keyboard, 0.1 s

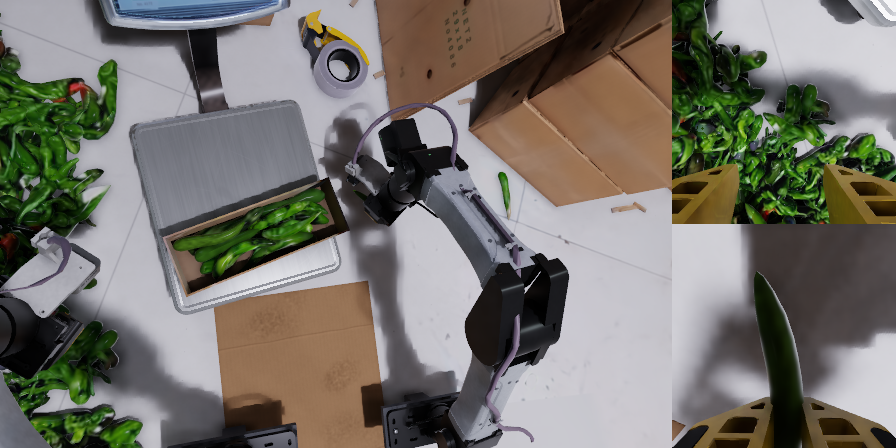R 294 791 128, 3 99 -11, 70 6 72, 10. L -216 583 -55, -1 100 0, 84 0 -55, 43. Camera 851, 25 96 11, 97 -25 0

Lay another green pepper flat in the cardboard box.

R> a1 r9 q4 x2
